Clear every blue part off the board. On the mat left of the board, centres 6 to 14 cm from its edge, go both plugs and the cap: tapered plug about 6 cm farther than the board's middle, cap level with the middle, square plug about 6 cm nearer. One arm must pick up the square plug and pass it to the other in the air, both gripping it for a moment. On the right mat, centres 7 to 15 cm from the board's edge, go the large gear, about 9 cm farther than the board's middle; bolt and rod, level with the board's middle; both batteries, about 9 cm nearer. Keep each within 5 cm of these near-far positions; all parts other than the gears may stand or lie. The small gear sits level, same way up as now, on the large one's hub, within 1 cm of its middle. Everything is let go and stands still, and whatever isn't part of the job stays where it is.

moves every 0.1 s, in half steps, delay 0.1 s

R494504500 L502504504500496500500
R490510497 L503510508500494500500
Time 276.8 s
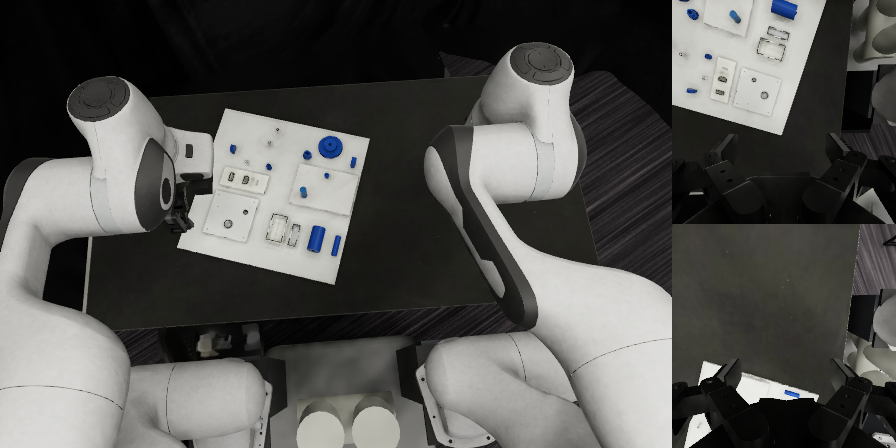C573 R556697330500600500509500400085e567614212 L433699321500600499507499400085e443613203

R474524494500504500500 L510522523500484500500
R461538491500506500500 L517536535500476500500
R441556488500510500483 L526550550500466500460
R429568485500512500483 L530562560500460500460
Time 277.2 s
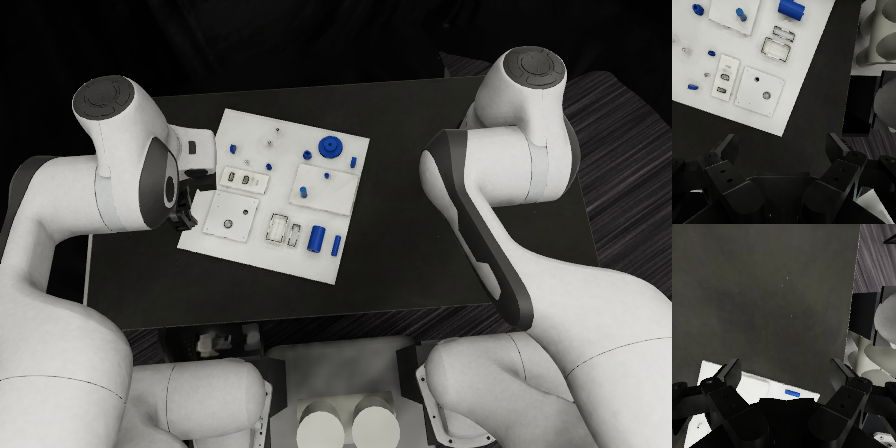C573 R552700330500600500508500400083e567614212 L434702324500600500516500401082e443612207

R439562487500510500486 L524554552500464500460
R439564487498512500500 L522554554498464498460
R437568489498514500500 L522554556500462498464
R438564491498514502500 L520548556500464498473
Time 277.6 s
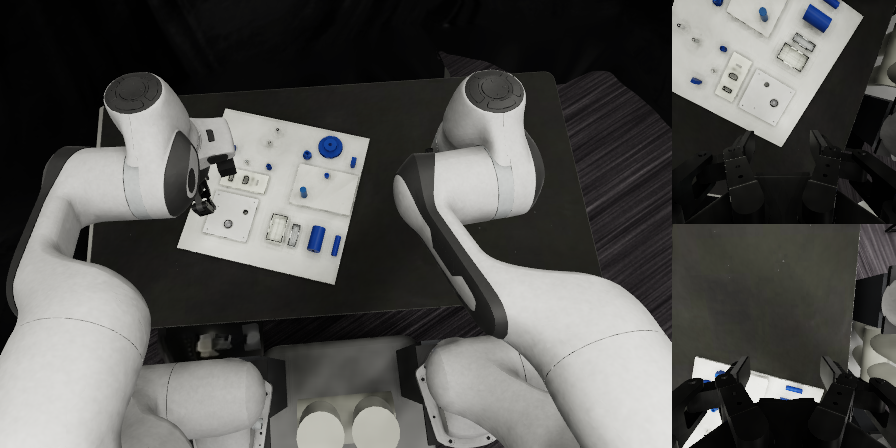C573 R544708327500600500503500400069e567613214 L438709330500600500533500406046e444609216

R433570489498512500500 L522552558500462500482
R429574489498514500500 L526554560500460498491
R433570489498512500500 L524552558500464498500
R431572487498512500500 L526554560500462498500
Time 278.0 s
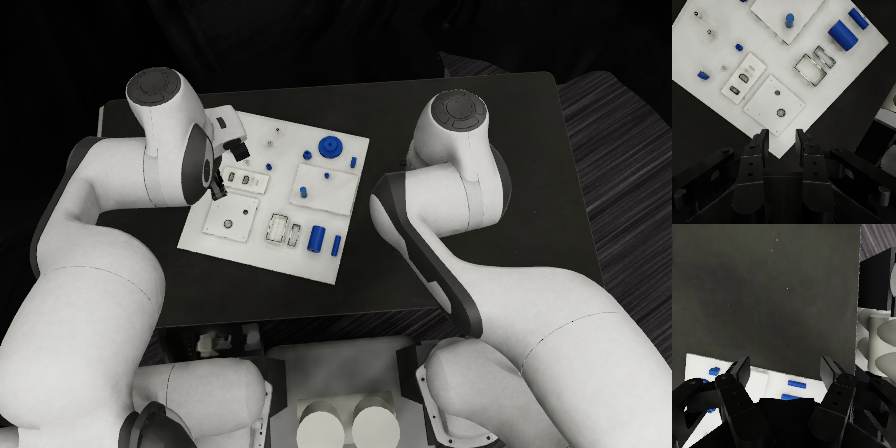C573 R534717326500600501498501400069e566612218 L441716337499600500549500413028e444607227

R429574487498514502500 L525556562500460498500
R435570487498514502500 L524552558500462498500
R431572487498514502500 L526556558500462498500
R429576487498514500500 L526558560500460498500
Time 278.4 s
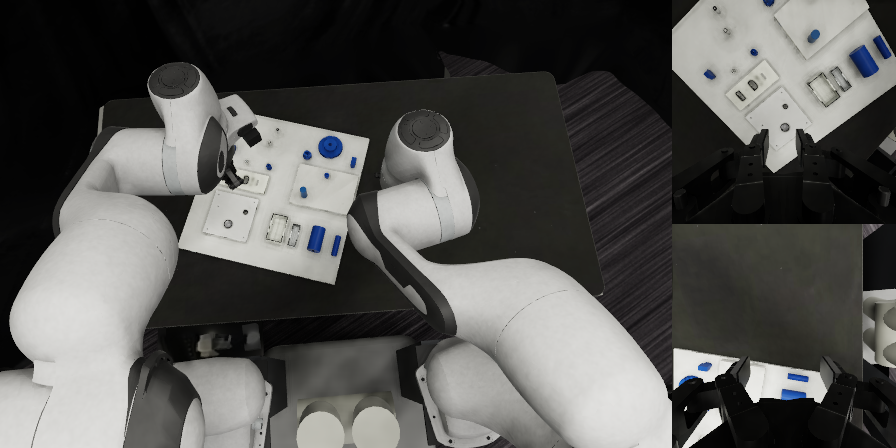C573 R525725324500600501493501400069e564610224 L445723344499600500564500423028e444606238

R433570487498512500500 L522554558500464498500
R431574485496514500500 L522556560500462498500
R427576484496514502500 L521558562500462500500
R433572485496514502500 L520554558500464500500
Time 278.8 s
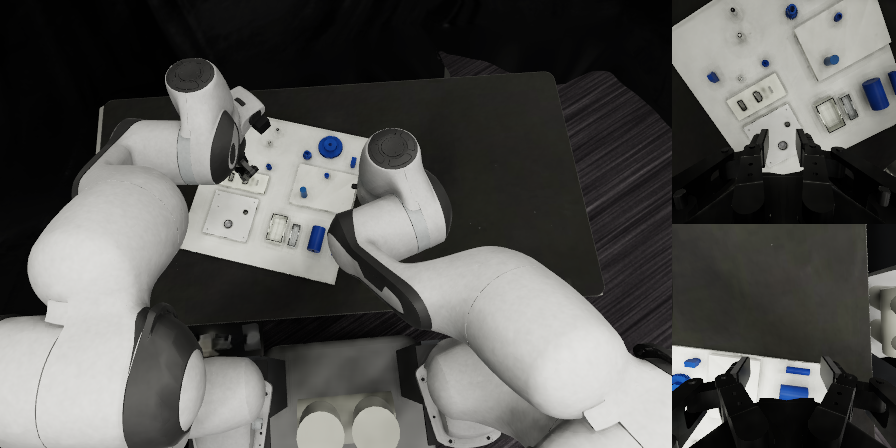C573 R516734322501600502488502401069e560608232 L448730351501600500578499437028e443607249

R429576485496516502500 L520558560500464502500
R425578486496518502500 L521558562500462502500
R429572489496518504500 L520554558500466502500
R434580491496514502500 L518552554500462500500
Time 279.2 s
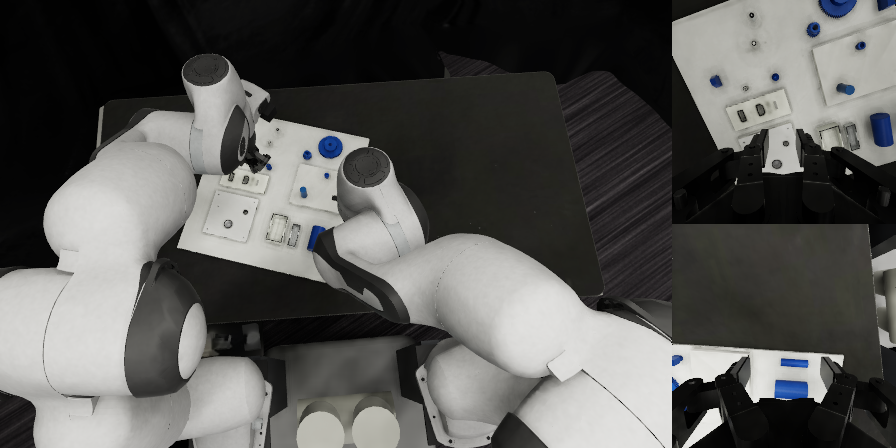C573 R507743319501600502481502402069e556607242 L451737357500600499588499452028e442609259

R440588495496508502500 L516550547502460500500
R452578498496506502500 L513540539502466502500
R462576499494504502500 L517550539502470502500
R470570502494504502500 L521558542502474502500
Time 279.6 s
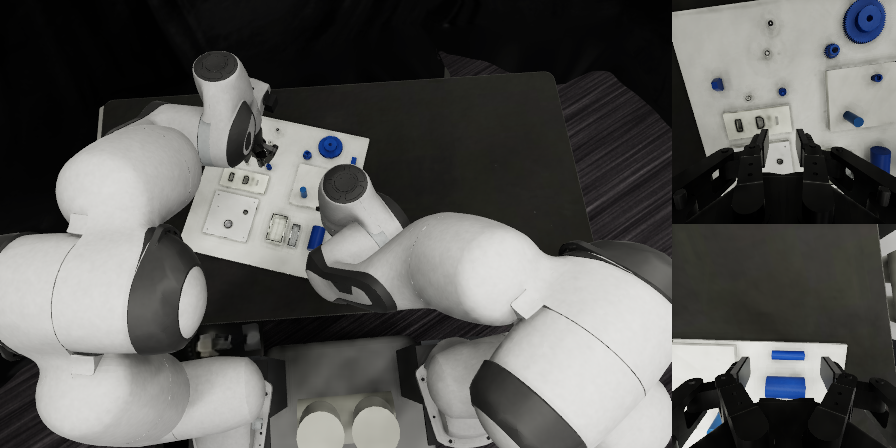C573 R501753318501600502479502402069e552607255 L453742362500600499595499468028e441612268

R476558504494504502500 L521556540502480500500
R480546502496504504500 L517560535502486500500
R482536503496504504500 L512556531502492500500
R488526503 L506550527
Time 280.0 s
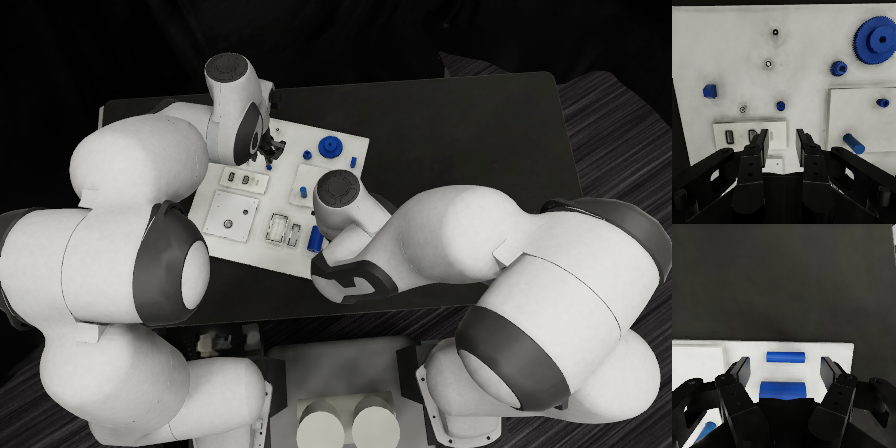C573 R499759318501600501478501402069e550609264 L456749366501600499597499476028e440615275

R490522503 L504544522
R492518503 L503536518
R494518504 L503532516
R496516504 L503528514
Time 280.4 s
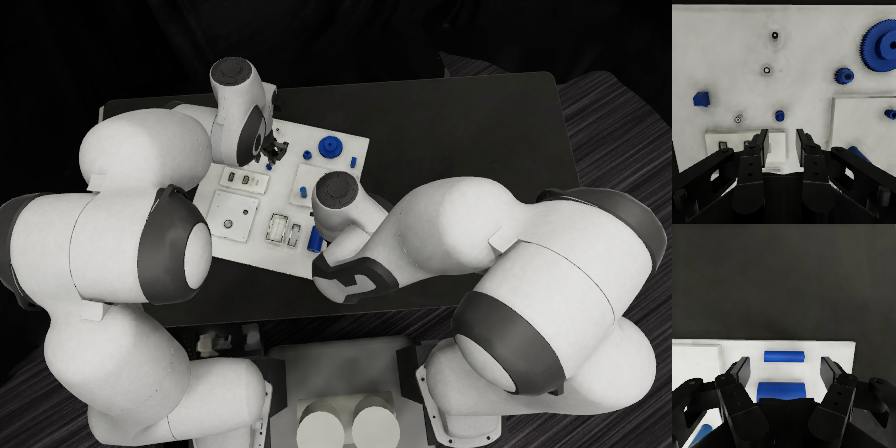C573 R499760318500600501478501402069e550609267 L456754368501600499597498476028e440617279

R496514504 L501528514
R496512504 L501530512
R494512504 L499526512
R496512504 L499520510
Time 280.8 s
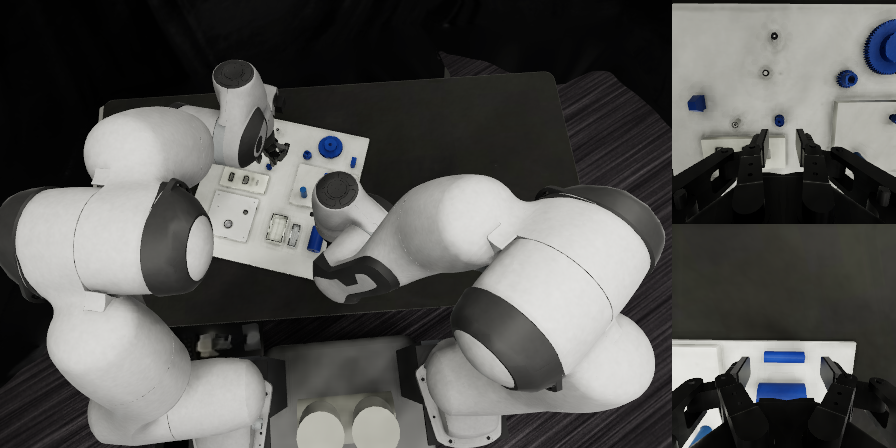C573 R499761318500600501478501403069e550610268 L456757368501600499597498476028e440618281

R496508504 L499514510
R498506502 L499510510
L499508508
L499508508
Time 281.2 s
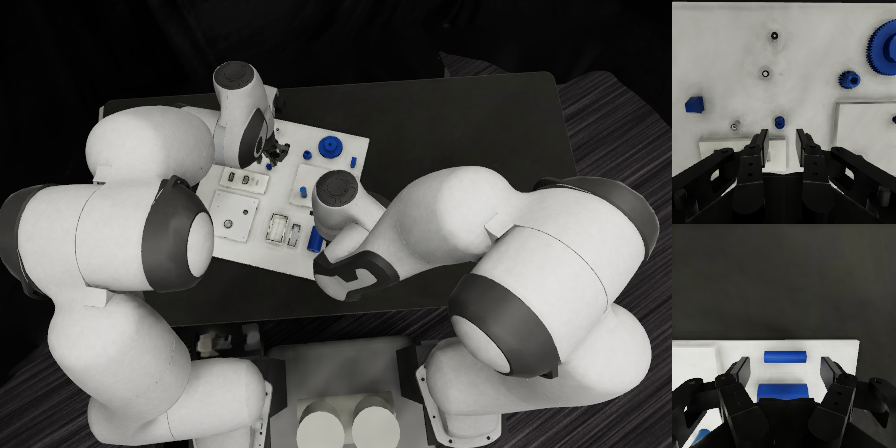C573 R498762318500600499477499403069e550610270 L456757369501600499597499476028e440619282

L502508506
L502508504
L500504502
hold
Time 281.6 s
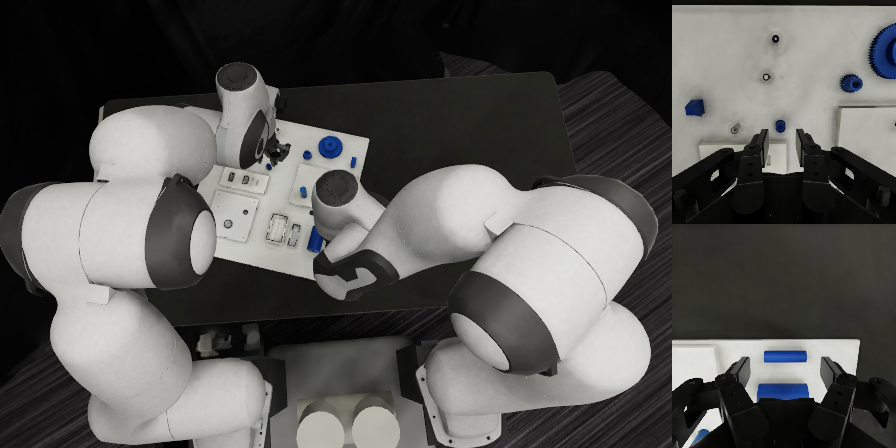C573 R498762318500600499477499403069e550610271 L457758369500600500597500477028e440619283

hold
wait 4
R500502498 L500508498
R498510498 L498518498
R498522498 L498536498
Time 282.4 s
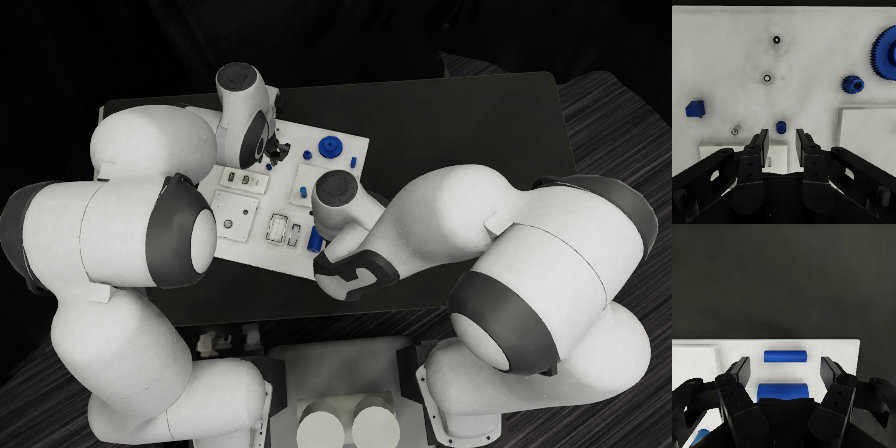C573 R498762319500600500477500403069e550610271 L456759370500600500597500477028e440620284

R498532498 L498550498
R498538494 L500550498
R496536494 L502542498
R494528494 L502526500
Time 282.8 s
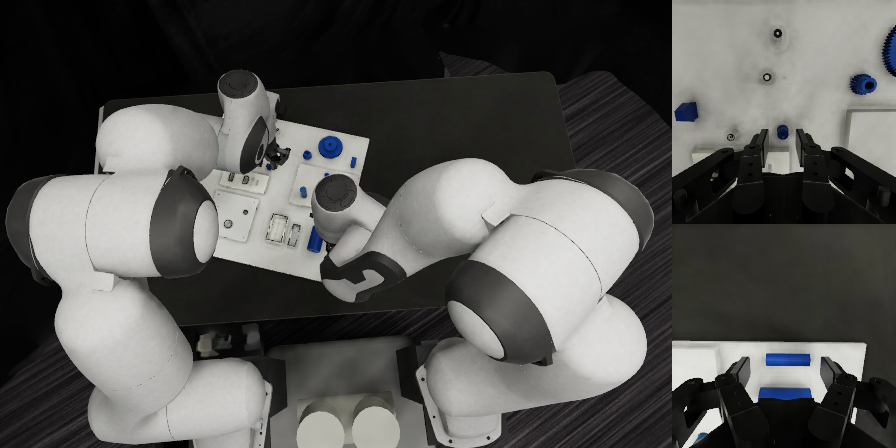C573 R499765319500600501477502403069e549611274 L456765369500600500597500477028e440622286

R494520496 L502512502
R492514499 L502504504
R492510499 L502500504
R492508501
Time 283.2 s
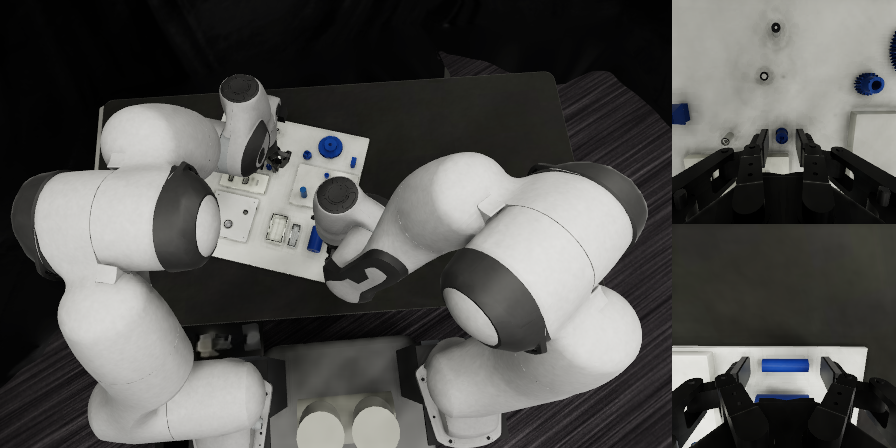C573 R499766318500600501477501403069e549612276 L456766369500600500597500477028e440623288

R492508499
R494508500498500500460 L500502500498500500472
R496508500498500500460 L498502500498500500472
R498506500498500500460 L498502500498500500475
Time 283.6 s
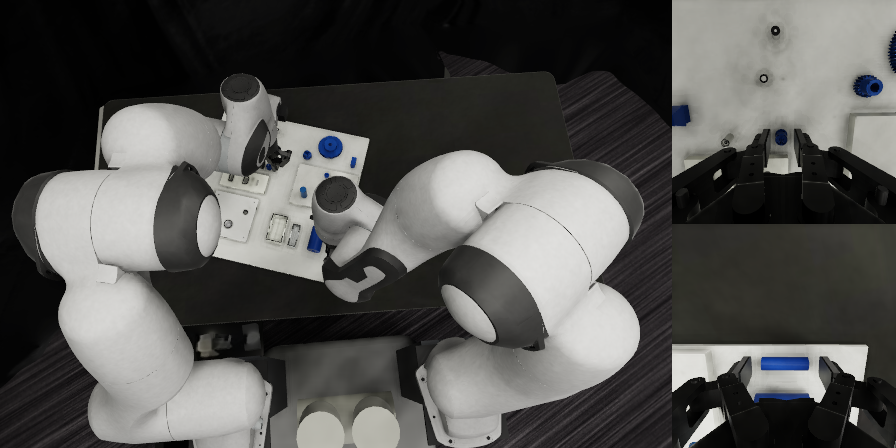C573 R498767318500600500477500403056e549613277 L456767370500600500597500477016e440623288

R498502500500500500460 L498502498498500500484
R500500500500500500460 L500502498498500500489
R502500498500500500460 L500502496498500500489
R502494498500500500460 L500490496498500500489
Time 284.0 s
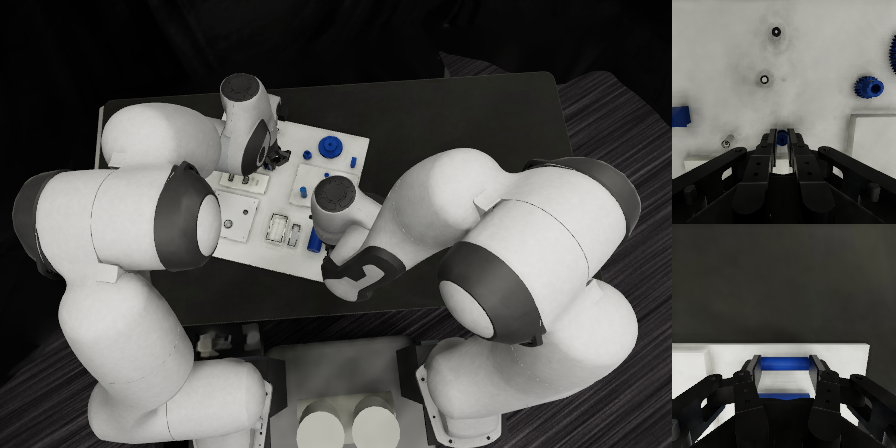C573 R498767318500600500477500403046e548613277 L456767370500600500597500477011e440623288

R502488498 L500480496
R504472498 L486458497
R506454498 L472438496
R524446498 L442436494
R548442498 L418442492
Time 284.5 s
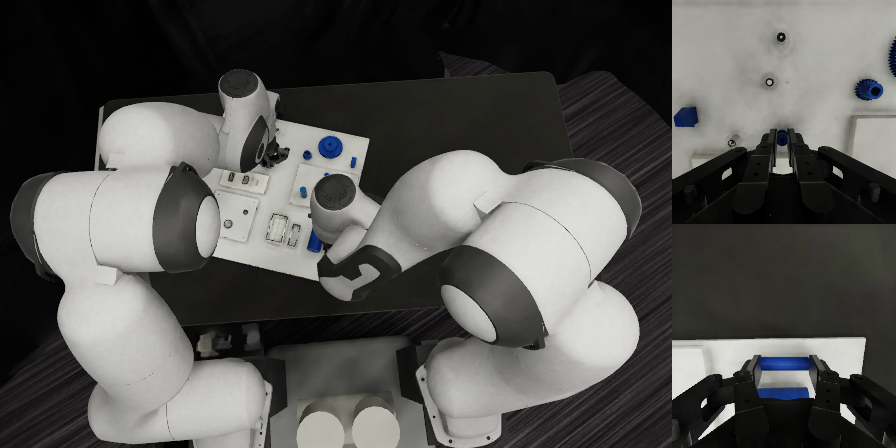C573 R496765318498600499475498403046e549612275 L454763371500600500597500478011e439622287

R561450495502496494490 L419456488
R577462490502496494490 L413470483
R585470486502496494490 L413480479
R592476483502496494490 L411484479
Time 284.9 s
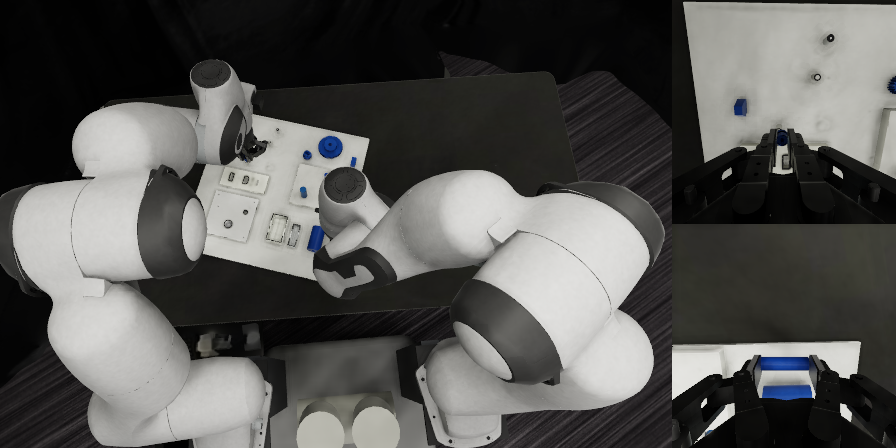C573 R502761319498600499475499403046e551609267 L440759372499600501598501478011e436620284

R577480486502496494490 L433484479
R581482488502496494490 L433484481
R585484488 L429484483
R595486489 L419482484
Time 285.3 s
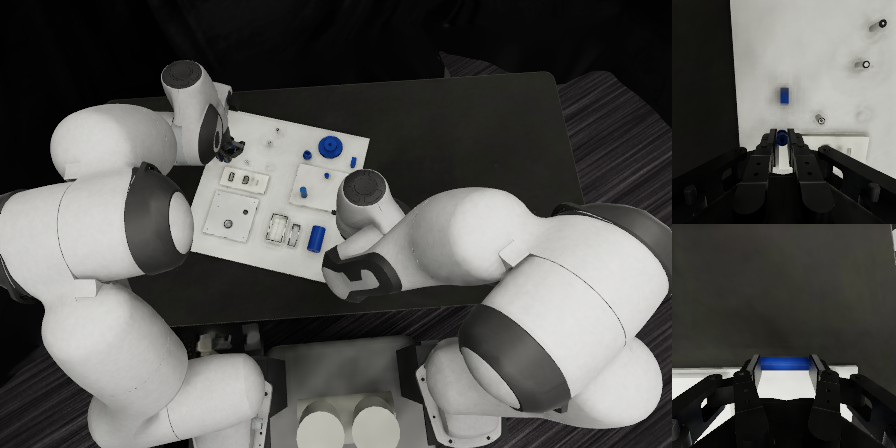C573 R511760318499600499476499403046e552608262 L428760372499600500598501478011e432620284

R581486490 L435482487
R577486490 L431482489
R575488490 L429484491
R581490488 L420486494
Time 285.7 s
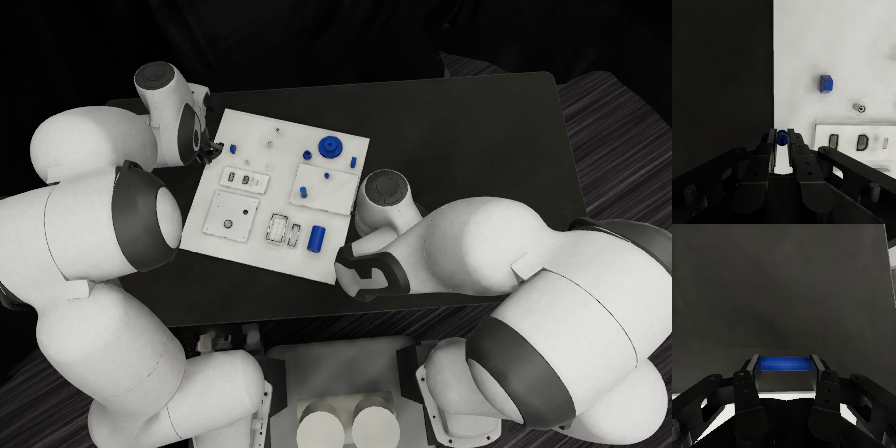C573 R520760317500600499476499403046e554607258 L416759371498600500598502478011e429620283

R567490489 L436488493
R565496491 L434492495
R561502493 L430498497
R559504492 L434500499498504496490
